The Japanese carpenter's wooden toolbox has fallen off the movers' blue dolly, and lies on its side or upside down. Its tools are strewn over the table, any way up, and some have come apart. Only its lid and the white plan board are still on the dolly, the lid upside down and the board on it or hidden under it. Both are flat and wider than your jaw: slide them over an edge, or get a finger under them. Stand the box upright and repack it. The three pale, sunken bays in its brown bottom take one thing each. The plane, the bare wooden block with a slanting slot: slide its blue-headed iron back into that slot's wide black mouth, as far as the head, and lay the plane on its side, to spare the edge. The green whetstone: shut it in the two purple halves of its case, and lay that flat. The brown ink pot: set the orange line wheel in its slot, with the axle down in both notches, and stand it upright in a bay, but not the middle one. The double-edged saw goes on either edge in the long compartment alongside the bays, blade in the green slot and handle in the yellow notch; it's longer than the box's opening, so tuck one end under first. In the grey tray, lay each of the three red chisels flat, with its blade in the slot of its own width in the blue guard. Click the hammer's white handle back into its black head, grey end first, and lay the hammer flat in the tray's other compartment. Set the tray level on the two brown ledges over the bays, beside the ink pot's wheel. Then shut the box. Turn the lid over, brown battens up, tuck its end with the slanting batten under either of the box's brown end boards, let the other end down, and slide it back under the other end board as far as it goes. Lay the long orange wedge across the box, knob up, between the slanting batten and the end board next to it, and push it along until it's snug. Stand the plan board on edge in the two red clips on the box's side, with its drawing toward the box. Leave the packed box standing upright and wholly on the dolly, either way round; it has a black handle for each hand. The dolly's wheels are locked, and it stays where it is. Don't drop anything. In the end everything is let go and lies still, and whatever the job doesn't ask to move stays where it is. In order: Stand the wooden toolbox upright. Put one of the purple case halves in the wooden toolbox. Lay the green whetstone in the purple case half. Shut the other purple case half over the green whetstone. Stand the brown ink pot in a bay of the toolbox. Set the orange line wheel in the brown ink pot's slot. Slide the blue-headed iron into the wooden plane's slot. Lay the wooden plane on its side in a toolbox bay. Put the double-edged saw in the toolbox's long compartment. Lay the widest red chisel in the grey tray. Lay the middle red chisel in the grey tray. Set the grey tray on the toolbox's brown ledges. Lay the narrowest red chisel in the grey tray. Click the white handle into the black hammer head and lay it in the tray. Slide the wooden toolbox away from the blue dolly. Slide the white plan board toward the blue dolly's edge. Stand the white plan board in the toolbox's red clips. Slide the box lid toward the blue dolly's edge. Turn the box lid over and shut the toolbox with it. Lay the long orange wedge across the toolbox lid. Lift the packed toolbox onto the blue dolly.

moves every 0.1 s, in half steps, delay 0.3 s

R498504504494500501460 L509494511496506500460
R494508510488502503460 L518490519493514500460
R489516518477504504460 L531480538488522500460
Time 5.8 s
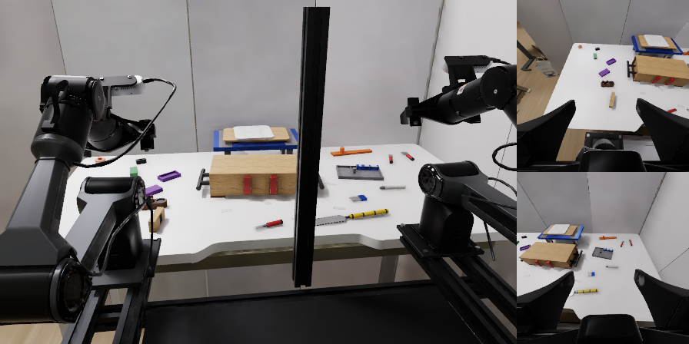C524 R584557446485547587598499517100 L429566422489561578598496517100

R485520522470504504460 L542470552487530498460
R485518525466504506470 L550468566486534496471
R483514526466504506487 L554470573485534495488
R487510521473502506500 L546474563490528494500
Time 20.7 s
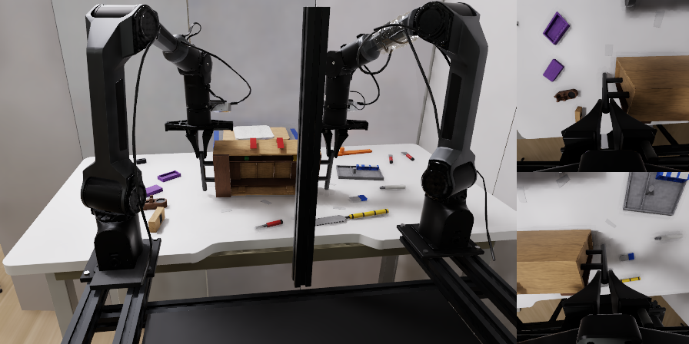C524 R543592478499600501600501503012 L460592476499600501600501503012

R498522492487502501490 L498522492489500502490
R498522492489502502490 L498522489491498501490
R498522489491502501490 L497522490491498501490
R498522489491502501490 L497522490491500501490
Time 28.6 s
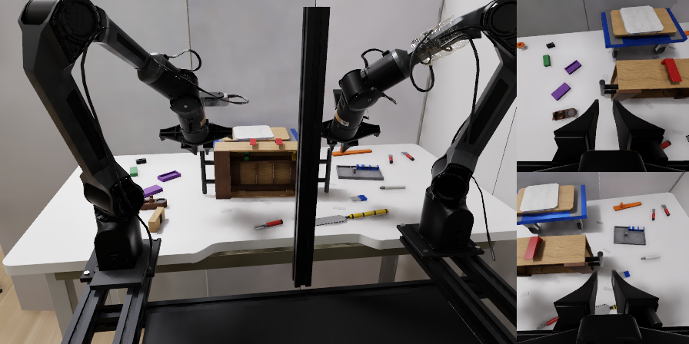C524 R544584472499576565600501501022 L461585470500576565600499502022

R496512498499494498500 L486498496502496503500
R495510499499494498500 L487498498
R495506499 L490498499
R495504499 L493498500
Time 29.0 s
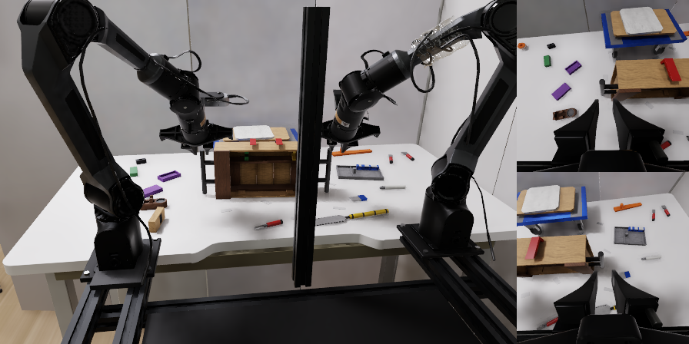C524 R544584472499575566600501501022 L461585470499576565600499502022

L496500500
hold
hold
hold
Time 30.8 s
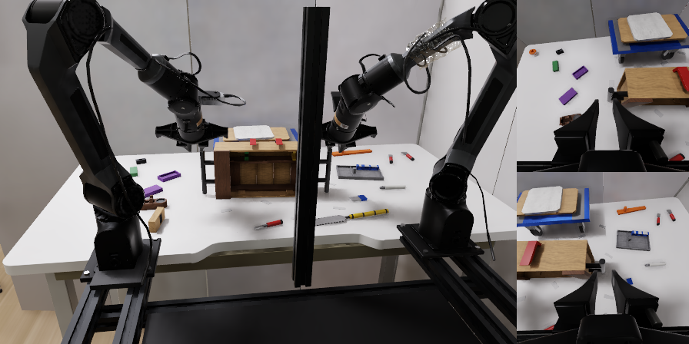C524 R544586477496574567600501505022 L457585474494573568600503505022

R494490506 L508500507
R496492505 L505500504
R498496504
hold
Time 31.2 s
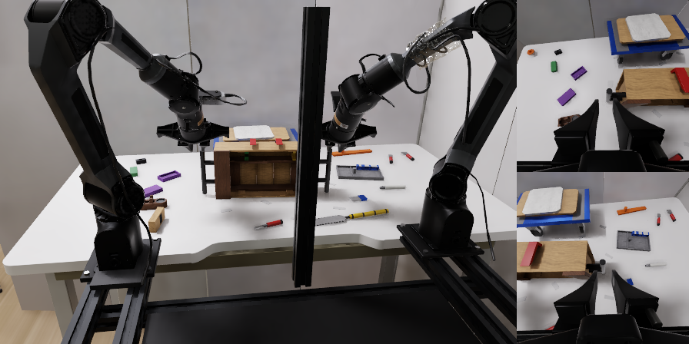C524 R543585477496574567600501505022 L458585475495573568600502504022

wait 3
R502510511502502499500 L501510509
R503520521 L502520520502500499500
R503518517 L503518517
R500520516 L503518517
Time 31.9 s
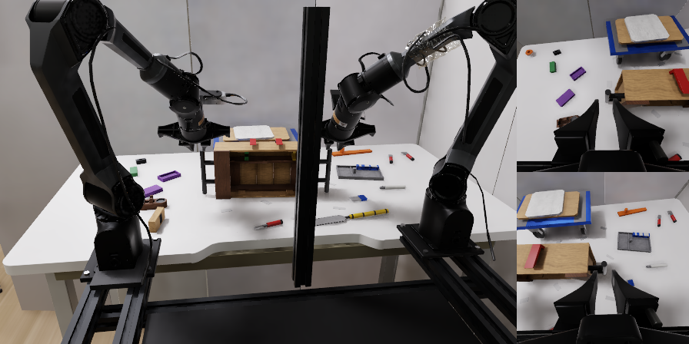C524 R543585478496573568600501505022 L458585475496573568600502504022

R499522514 L503518517
R501524513 L501520518
R502518508 L500512512
R501516506 L501508509
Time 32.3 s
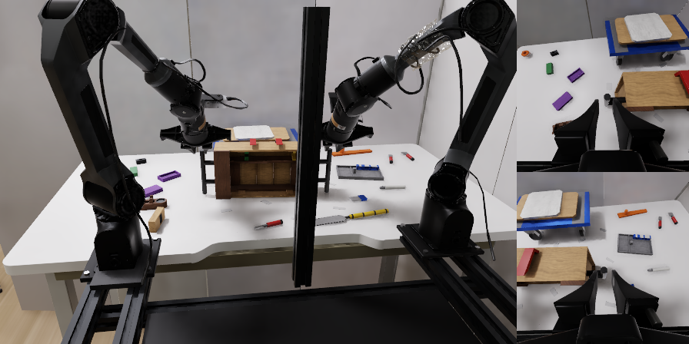C524 R543587482496573569600501505022 L459588478496573568600502503022

R501516506 L501508509
R501518506 L500512512
R501518509 L501512513
R501516509 L501512513
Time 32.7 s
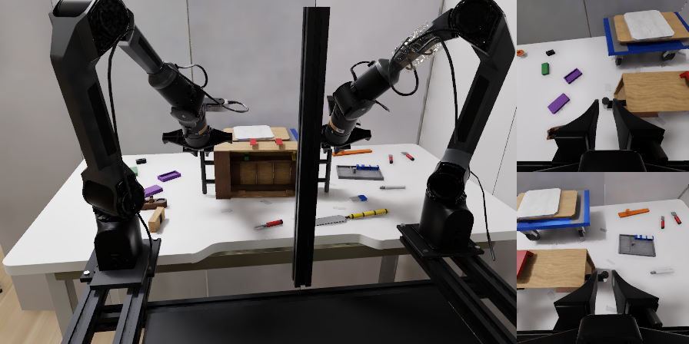C524 R542590484496573569600501505022 L459590480497573568600501502022

R500512504 L501506509
R500506500 L499502503
hold
hold
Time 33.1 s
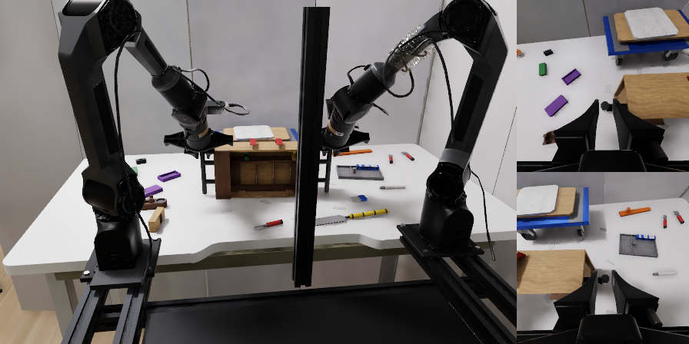C524 R542592486496573568600501505022 L460593482497573568600501502022

hold
hold
hold
hold
hold
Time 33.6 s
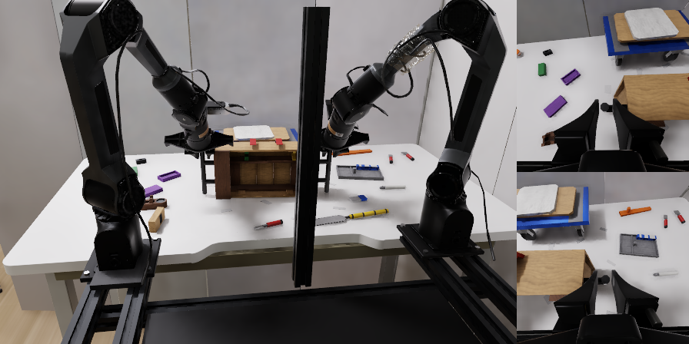C524 R542592486496573568600501504022 L460593483498573568600501503022

R502502499501500497495 L498500501501500502495
R502502499501500497495 L498500501501500502495
R502502499501500497494 L497500499501500502494
R504502500499502498494 L497500499501498502494
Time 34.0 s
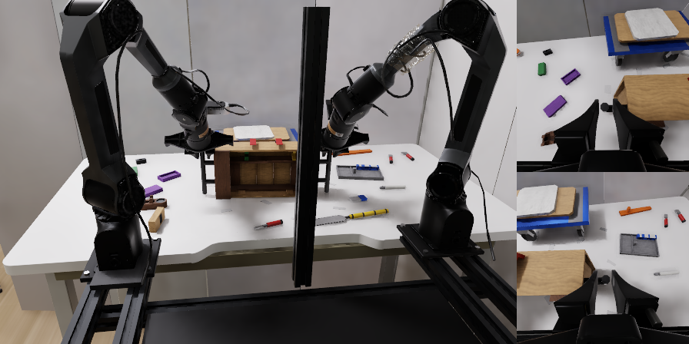C524 R542592486496573568600502504021 L460593483498573568600501503021

R504500500499502498494 L497502499498498501494
R502500499500500500495 L497502499498500501495
R500500500500500500495 L499502498500500500495
R500500500500500500495 L502502499500500500495
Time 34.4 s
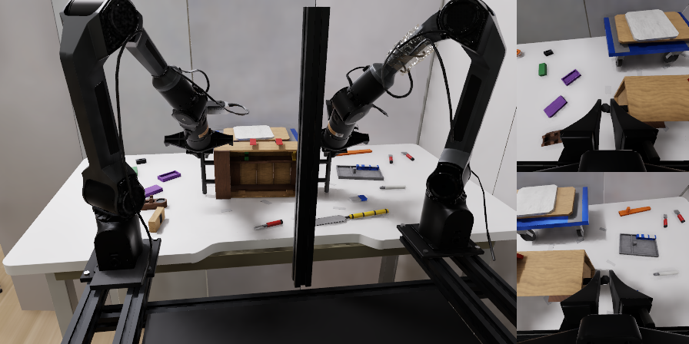C524 R542592486497573568600501504013 L459592483497572569600501504013

R502500499500500500495 L502502499500500500495
R500500500500500500507 L499502498500500500507
hold
hold
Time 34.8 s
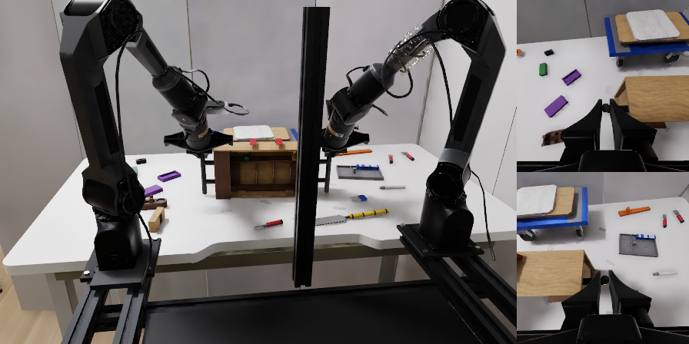C524 R543592486497573568600501504012 L459592483497572569600501504012

hold
R500500500500500500490 L499502498498500501490
hold
R501488506487500501490 L500488504487500501490
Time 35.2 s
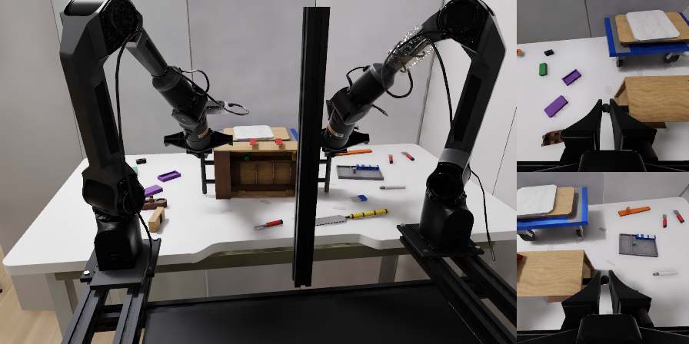C524 R543592486497573568600501504012 L459592483497572569600501504012

R501476513474500499490 L499476510478500501490
R497478511478496499490 L502476511479502500490
R498476504477496500490 L502474503474502499490
R501474502472496500490 L502472499472500500490
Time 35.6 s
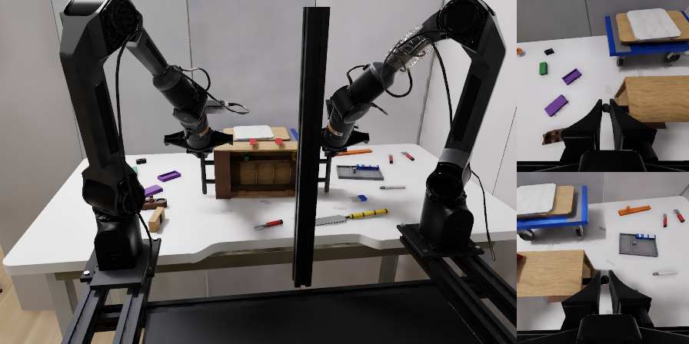C524 R543592486497575566600501504012 L459592483496575566600501505012

R500474496467494498490 L502474487467500498490
R500474488466494497490 L503478477466498497490
R500478479466494497490 L503482468464496498490
R498484476464494498490 L501486462464496498490
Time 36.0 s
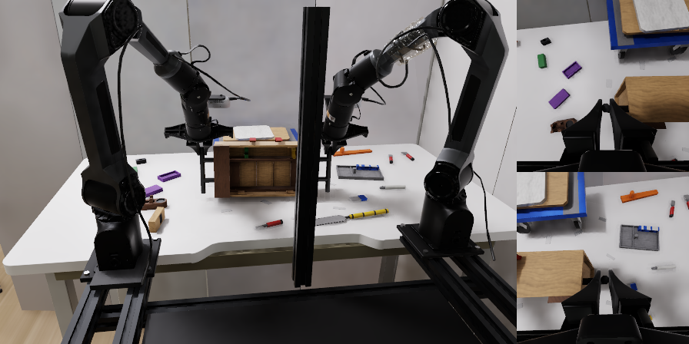C524 R542591486497586551600501504012 L459590482496585552600502505012

R496492472464492498490 L499492459463496496490
R496496472462492499490 L498496457463496496490
R495500475464494498490 L498498460465496495490
R494500478465494499490 L498500464465496495490
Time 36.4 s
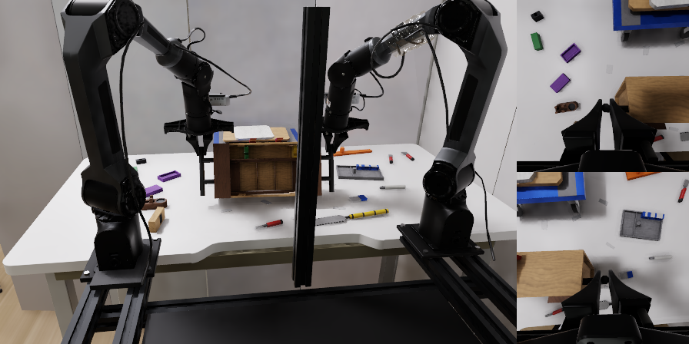C524 R543589482498595532600500506012 L459589476495594533600502508012

R496496489477496500490 L498498480477498497490
R495500496477496500490 L497502488476498495490
R495504499474496499490 L498504492475498496490
R494502501479498500490 L497502495479498496490
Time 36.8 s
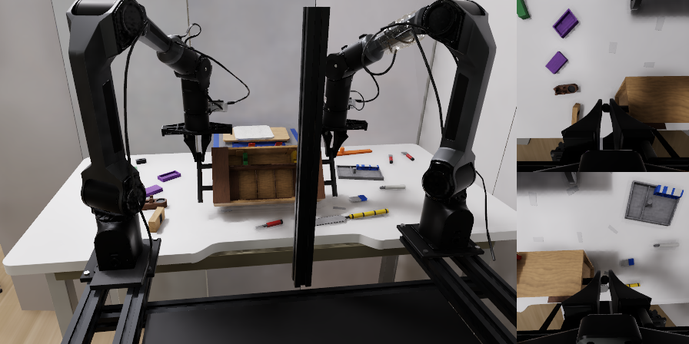C524 R542591478499599511600500510012 L459591469497599512599502511012

R495502503484498500490 L497502499485500497490
R495502507488500500490 L499502505488500495490
R497502511488500500490 L499504510488500495490
R497504511487500501490 L499506510486500496490
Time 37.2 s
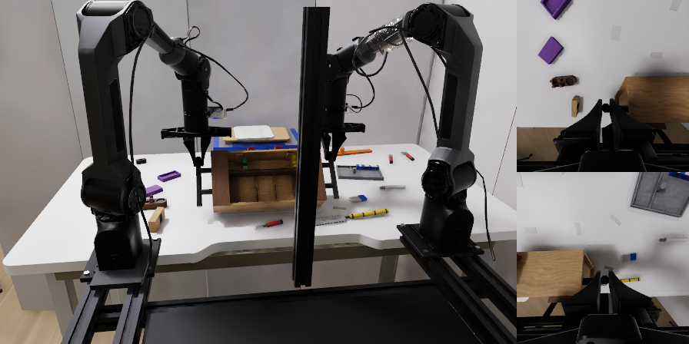C524 R542594477500600497599500511012 L459593467498600498599502512012

R497504511487500501490 L498506508487500498490
R498502508489500502490 L498502508489500497490
R499500505494500501490 L498500504495500499490
R500498504
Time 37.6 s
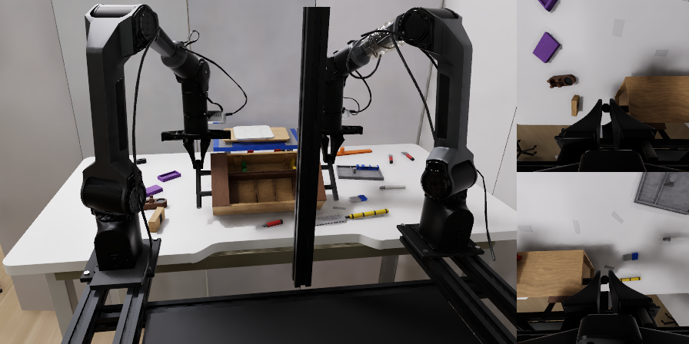C524 R541596478501600490599500511012 L458596468499600491599502512012

R499496503
hold
hold
hold
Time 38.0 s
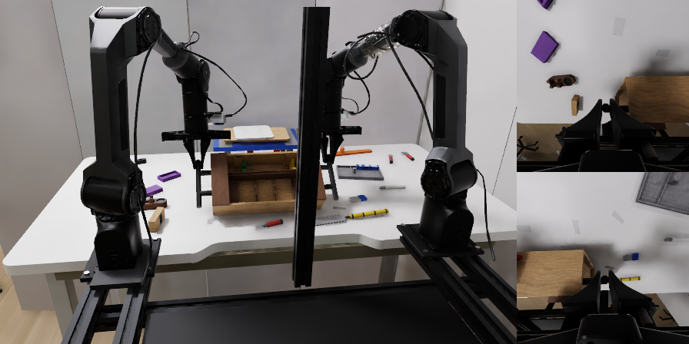C524 R541596479501599487599500511012 L458596468499599488599502512012

hold
hold
hold
R500504512502500499508 L498504513500500500508
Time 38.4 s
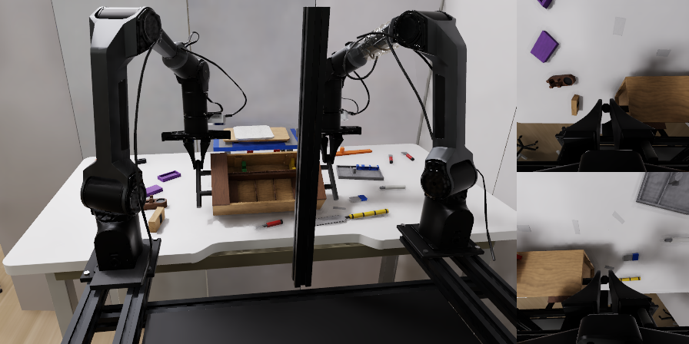C524 R541596479501599487599500512012 L458596468499599487599502512012

R498510524 L498510524
R497516532 L497516532
R496520537 L498520536
R496524537 L498524536
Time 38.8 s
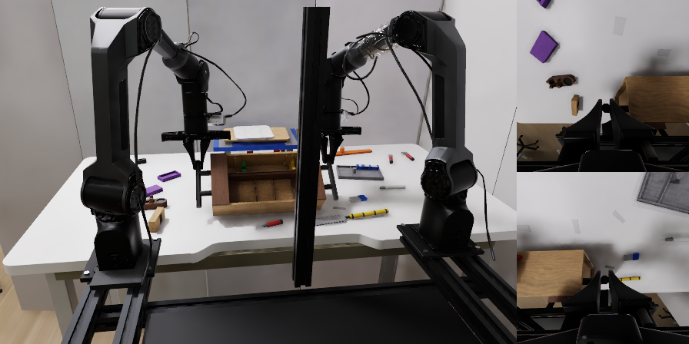C524 R541597479501599485599501511012 L458597469500599486599502512012

R496526537 L498526536
R496528537 L498528536
R495530535 L498530536
R496532533 L497532534
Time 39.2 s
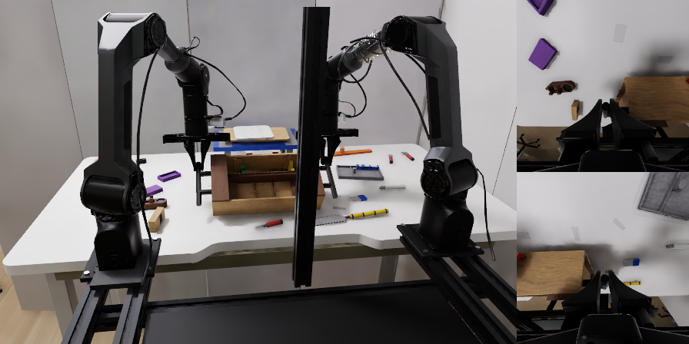C524 R540600483501599484599501511012 L458599473500599485599502512012

R496534533 L497534532
R496524525 L500524523
R497522523 L499522522
R498522520 L499522519
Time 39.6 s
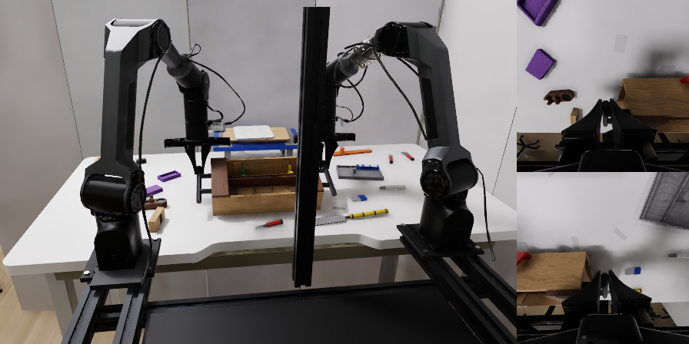C524 R540604487501599484599501511012 L457604477500599485599502512012

R498522520505500501500 L498522520
R498518517505500501500 L498516517
R497516515 L500516516
R497516515 L500516516
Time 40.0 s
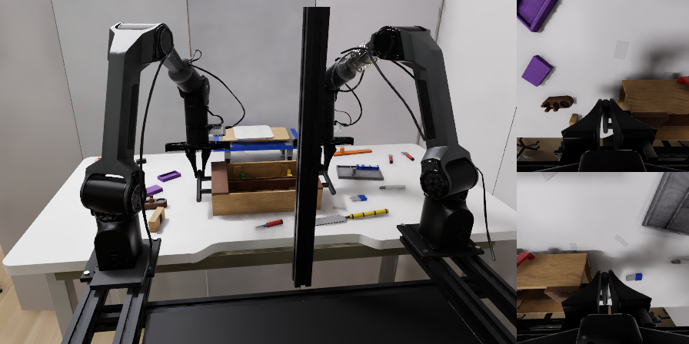C524 R540608489501599484599501511012 L457607479500599485599502512012

R498520517 L500520516
R498520517 L498520517
R497516515 L499516514
R498510513 L500510512
